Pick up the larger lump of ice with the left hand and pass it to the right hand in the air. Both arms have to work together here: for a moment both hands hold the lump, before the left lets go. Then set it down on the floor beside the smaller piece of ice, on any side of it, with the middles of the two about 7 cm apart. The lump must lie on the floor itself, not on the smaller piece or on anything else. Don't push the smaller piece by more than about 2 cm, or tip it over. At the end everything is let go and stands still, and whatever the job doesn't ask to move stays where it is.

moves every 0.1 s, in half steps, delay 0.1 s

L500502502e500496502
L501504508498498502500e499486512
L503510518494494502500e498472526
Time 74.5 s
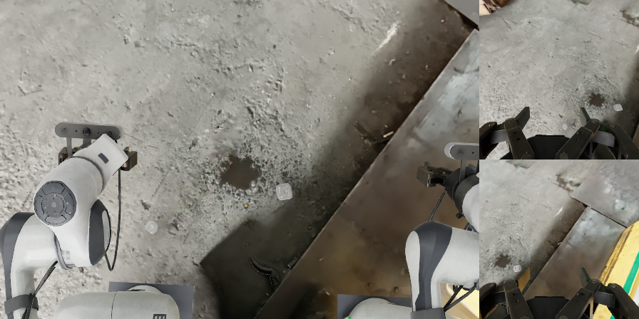C578 R608810316504588548600498494087e579765167 L428812326503589546600500493088e433765175

L506516534492490507500e497452544
L511524549489486509500e494432569
L520530569487484513500e492412595
L533538582485482515500e492400621
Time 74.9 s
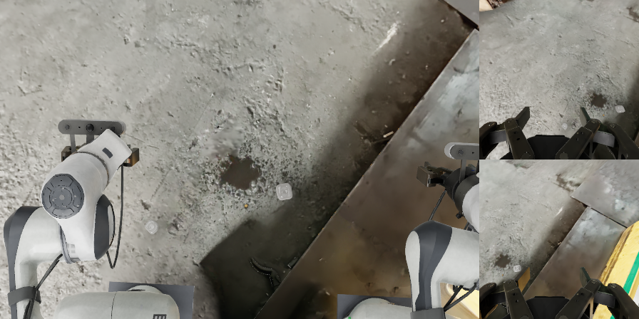C578 R608810316504588548600498494087e579765167 L428815328499590544600502498088e434761179

L546548595483482515500e493392645
L563562606483484515500e499392666
L579576611483486515500e506398686
L598594614485488513500e513410704
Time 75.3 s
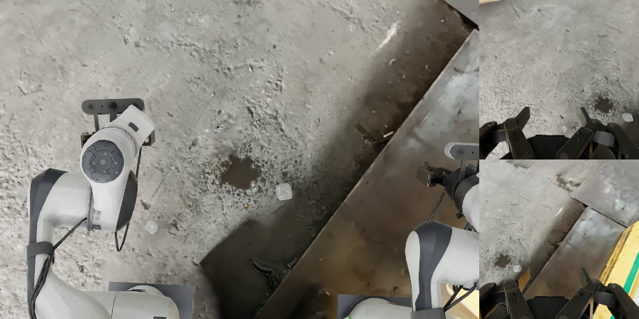C578 R608810316504588548600498494087e579765167 L434823339489592537599509507088e433749195

L617612611487490513500e520426715
L635632602487492509500e528444725
L654650588486494505500e537466730
L671668571488496503500e547488729
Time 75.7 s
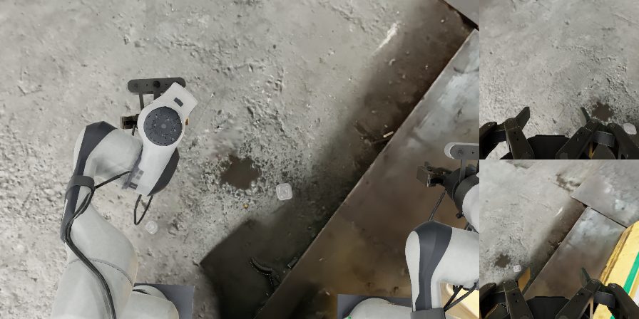C578 R608810316504588548600498494087e579765167 L451840351482594531598515511088e436739222

L682682552488496499500e555510727
L692692528486498495500e562532720
L696698501485498491500e568552708
L695698477483496487500e568570692
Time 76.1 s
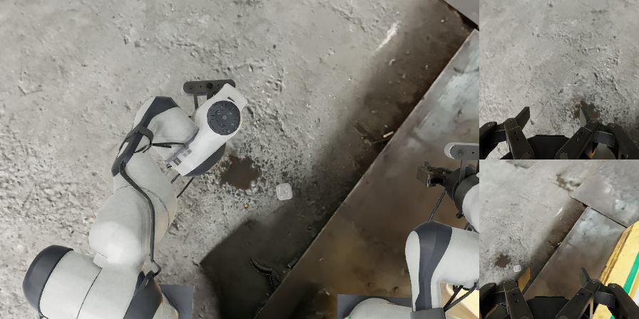C578 R608810316504588548600498494087e579765167 L481871355483596523598515511088e444740255

L689694454483496485500e569584676
L680686436483494483500e568594656
L669672421483494483500e565598636
L655656412481492483500e562600616
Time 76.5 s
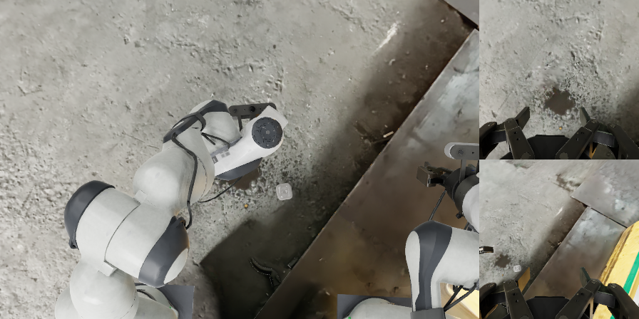C578 R608810316504588548600498494087e579765167 L508900343491599513599508512088e454751278

L636636409481492485500e554596597
L617614416483492487500e547588579
L598592428487492489500e538578562
L577568445491494491500e529562546
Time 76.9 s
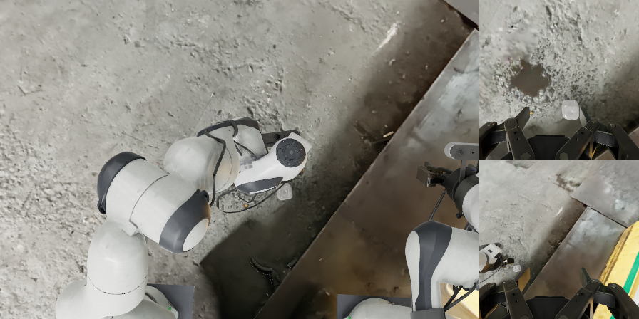C578 R608810316504588548600498494087e579765167 L525919327497600502599503515088e461763291

L554544466495494492500e520544531
L535522486498496494500e511526517
L522508501
L516500505
